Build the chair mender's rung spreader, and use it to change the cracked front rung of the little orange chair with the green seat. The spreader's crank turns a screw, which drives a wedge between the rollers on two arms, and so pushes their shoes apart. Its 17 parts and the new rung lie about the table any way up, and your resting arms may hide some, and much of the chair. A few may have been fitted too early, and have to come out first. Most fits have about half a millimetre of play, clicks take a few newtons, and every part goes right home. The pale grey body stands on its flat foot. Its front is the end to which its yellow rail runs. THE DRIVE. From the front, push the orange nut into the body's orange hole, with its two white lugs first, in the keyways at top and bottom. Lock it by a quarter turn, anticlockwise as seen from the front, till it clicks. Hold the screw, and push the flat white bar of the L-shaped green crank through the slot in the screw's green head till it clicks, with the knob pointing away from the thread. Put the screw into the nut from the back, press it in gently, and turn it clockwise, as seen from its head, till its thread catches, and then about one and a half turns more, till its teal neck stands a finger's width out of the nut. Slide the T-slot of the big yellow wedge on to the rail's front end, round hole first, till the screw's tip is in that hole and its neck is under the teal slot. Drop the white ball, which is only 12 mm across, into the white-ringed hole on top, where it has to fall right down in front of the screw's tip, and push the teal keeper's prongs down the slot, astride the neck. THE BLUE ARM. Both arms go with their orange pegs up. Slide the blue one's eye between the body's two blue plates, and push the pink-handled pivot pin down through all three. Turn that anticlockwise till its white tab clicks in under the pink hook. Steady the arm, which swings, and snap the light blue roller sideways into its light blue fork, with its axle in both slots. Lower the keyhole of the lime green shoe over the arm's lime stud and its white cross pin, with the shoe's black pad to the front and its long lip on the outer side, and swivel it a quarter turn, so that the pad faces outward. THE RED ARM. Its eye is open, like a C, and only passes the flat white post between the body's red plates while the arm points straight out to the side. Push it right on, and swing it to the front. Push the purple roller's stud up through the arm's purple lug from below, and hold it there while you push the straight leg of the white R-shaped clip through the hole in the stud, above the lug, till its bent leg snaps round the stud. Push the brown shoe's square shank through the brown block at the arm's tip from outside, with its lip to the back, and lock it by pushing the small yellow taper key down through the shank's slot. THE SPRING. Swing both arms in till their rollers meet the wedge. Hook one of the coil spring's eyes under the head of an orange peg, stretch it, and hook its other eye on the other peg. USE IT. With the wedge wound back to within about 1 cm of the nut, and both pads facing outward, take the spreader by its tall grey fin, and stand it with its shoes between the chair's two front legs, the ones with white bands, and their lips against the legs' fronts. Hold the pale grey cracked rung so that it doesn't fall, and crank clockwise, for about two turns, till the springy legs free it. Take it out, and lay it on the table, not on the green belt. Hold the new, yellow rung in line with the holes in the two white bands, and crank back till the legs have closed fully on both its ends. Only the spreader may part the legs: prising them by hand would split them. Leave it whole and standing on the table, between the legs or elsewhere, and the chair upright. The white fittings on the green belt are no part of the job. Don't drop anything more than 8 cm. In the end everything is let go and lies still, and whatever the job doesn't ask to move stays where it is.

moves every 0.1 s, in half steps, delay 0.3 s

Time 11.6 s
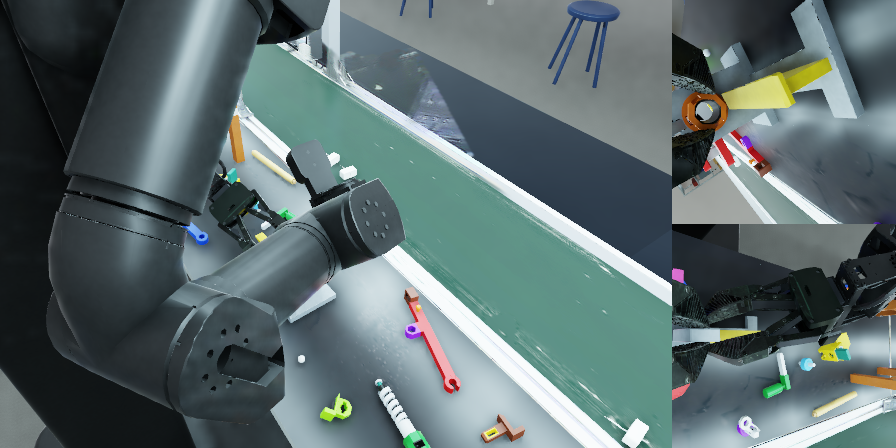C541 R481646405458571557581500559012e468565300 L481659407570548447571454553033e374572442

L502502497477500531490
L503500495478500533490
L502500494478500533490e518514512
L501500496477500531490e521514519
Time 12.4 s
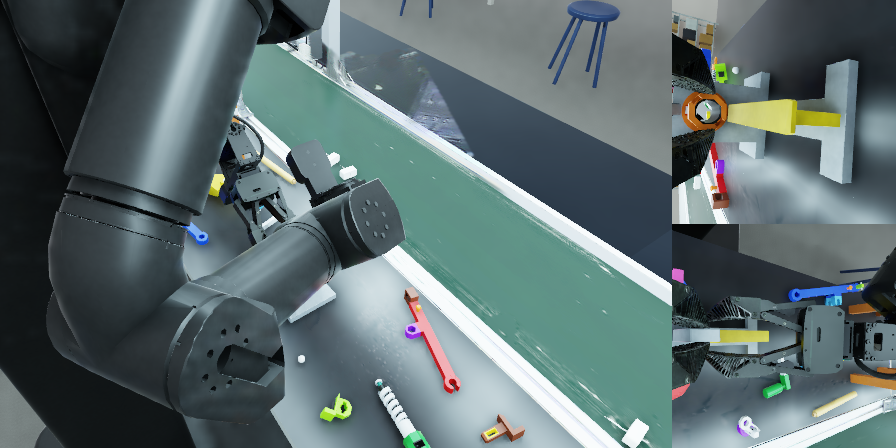C541 R481646405458571557581500559012e468565300 L481659407546555430580510560033e380576442

L504500491476500532490
L504500491475500531490
L503500492475500531490
L502500494476500532490
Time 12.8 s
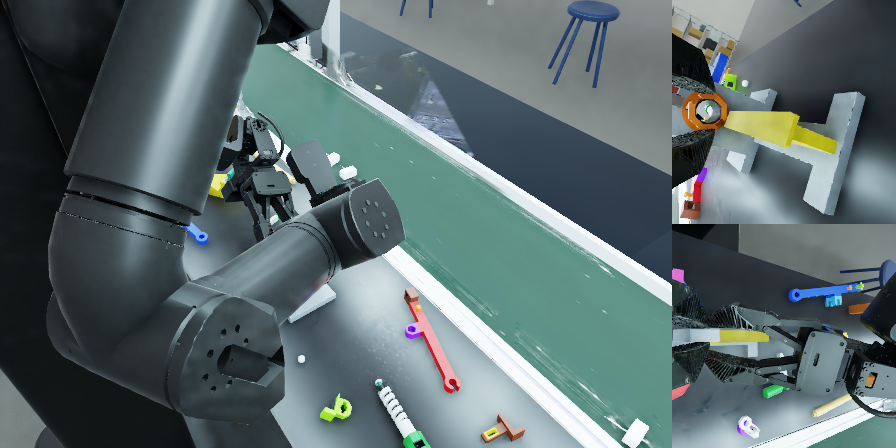C541 R481646405458571557581500559012e468565300 L481659407533551421574538556033e388580443

L500500493476500532490
L500500493476500532490e552514527
L500500493485500519490e531508523
L499502494494502506490
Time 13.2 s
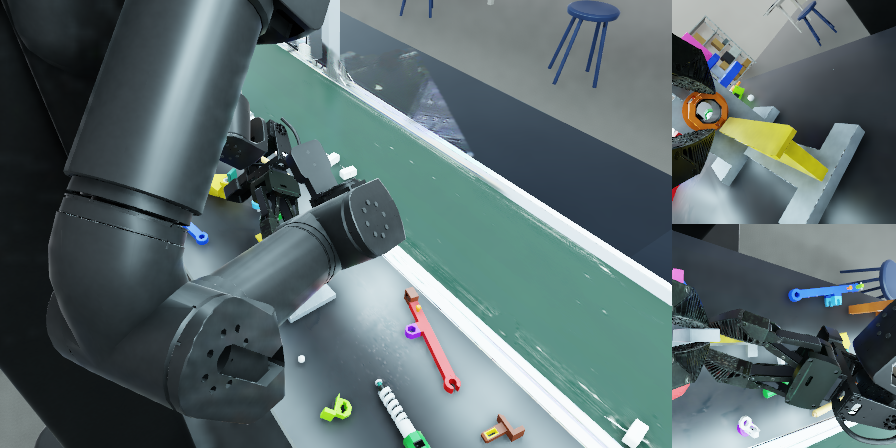C541 R481646405458571557581500559012e468565300 L481659407522543413562562547033e397584445

L499500494
L498500496
L500500500
hold
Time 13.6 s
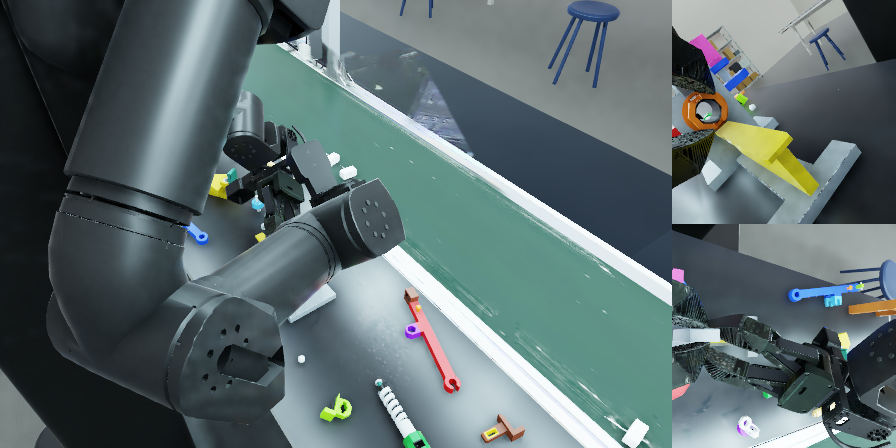C541 R481646405458571557581500559012e468565300 L481659407518538409555573541033e402585448

hold
hold
hold
hold
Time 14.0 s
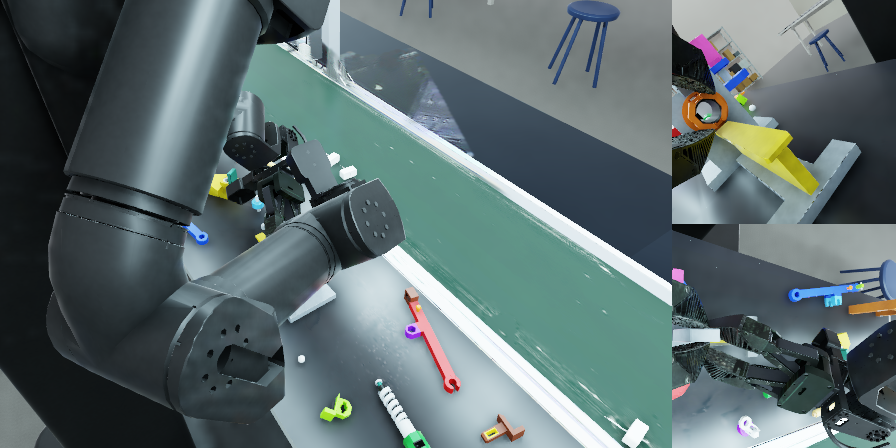C541 R481646405458571557581500559012e468565300 L481659407517538409555573541033e402585449

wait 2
R500500500500500500514 L500500500501500498514
R500500500500500500510 L500500500501500498513
R512478482500500500508 L494490527503500499511
R523454462 L490478556503502499505
R535444461498504503525 L494484582524510492527
R538442472497508508525 L504492589544518484526
R554446502496524517519 L510496583555530474521
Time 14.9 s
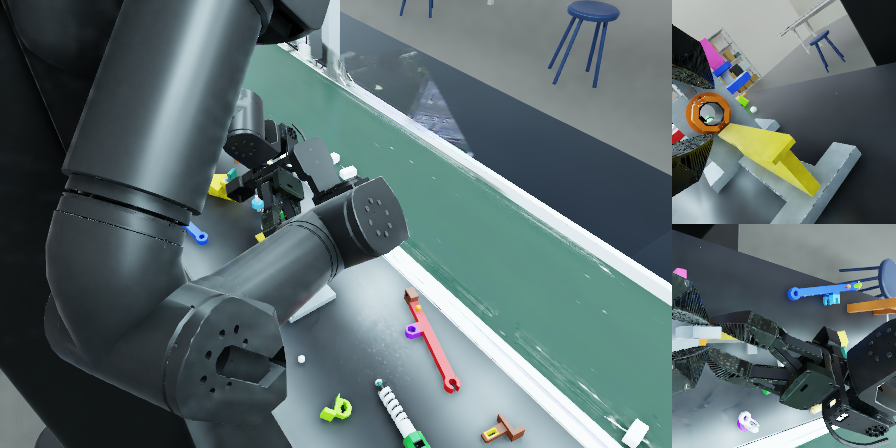C541 R483643404459570558581499559020e468564299 L480657409517537409555573540044e401585450

R569454522493538524507 L508502575560536470509
R575470487499534516500 L503504564556544465500
R577484438501524506500 L493504555547550464500e479464582
R568506396493518503500 L485508552542554465500e485460588
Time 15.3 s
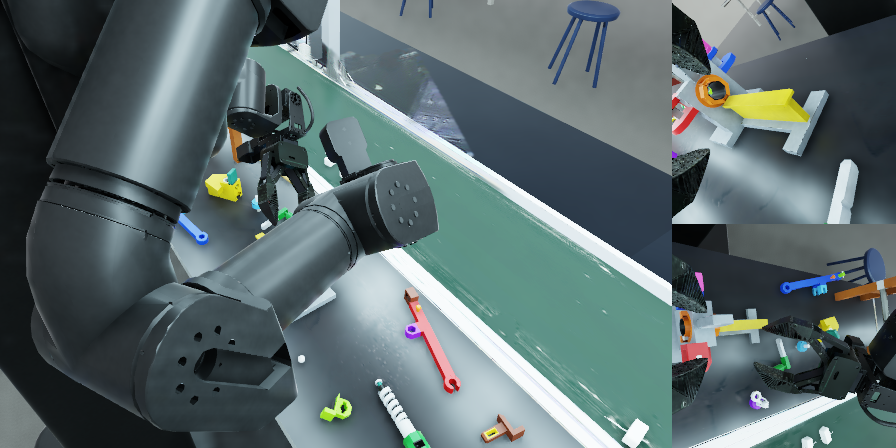C541 R493633400460569560587509548044e468561296 L480657426510563423570551551070e398582460

R560510391493514500500 L479510553541560467500
R555514390494512498500 L481510547536564474500
R552518388493510500500 L482508546535566480500
R550520387491508496500 L488508544535568483500
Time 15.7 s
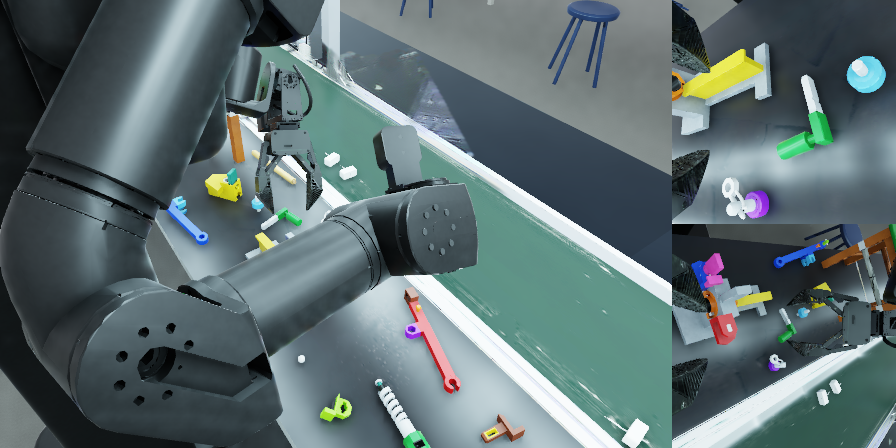C541 R508630389468567566594513533044e465559295 L478659438506584445594515532071e394576474

R550520387490508493500 L489510543534568484500
R546524387489506495500 L496508538533568486500
R546526387487506494500 L500508540537568488500
R544532390485502490500 L510508535538568486500
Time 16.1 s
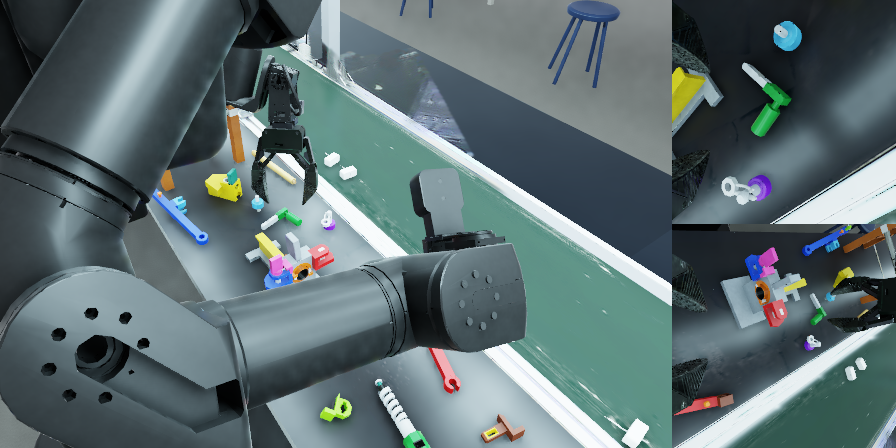C541 R519633368474571565596511526044e465554291 L475661446498594467599497486071e397571484

R538540391482498488500 L514508530536566485500
R524562401471490486500 L511504517520538492500
R512578410463482483500 L505498503507512497500
R494590429457472481500 L502498504e508492513
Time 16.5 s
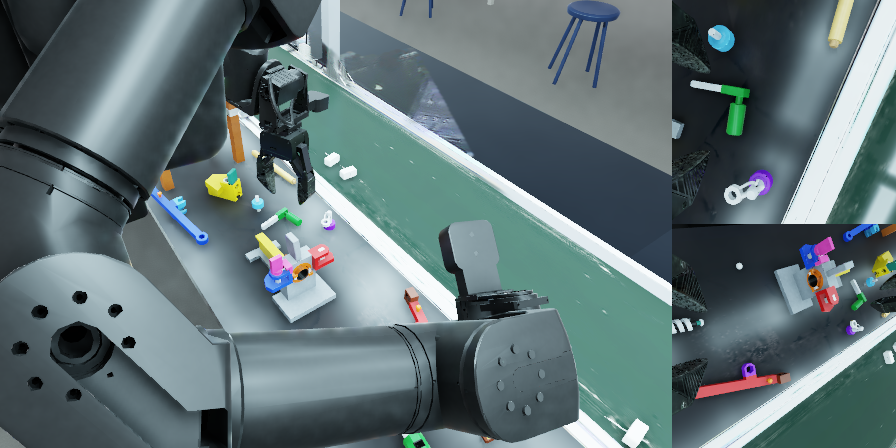C541 R529639346481578559597506523044e467551288 L475663454498600494581499441071e402570489

R485600440450468481500 Le507490514
R483558475472480491500 L502498504
R488514504496494499500 L503498502
hold
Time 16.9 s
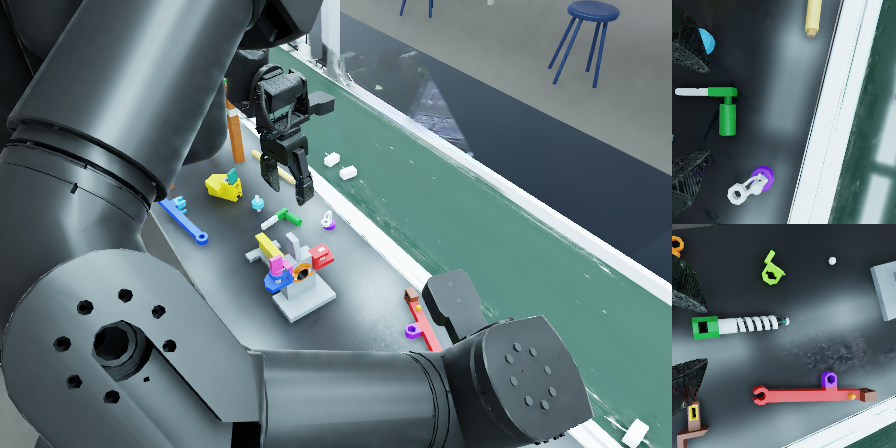C541 R532653329487592536594500533044e470549287 L476663455500600500574500433071e404569490

hold
R496500499
R496500499
hold
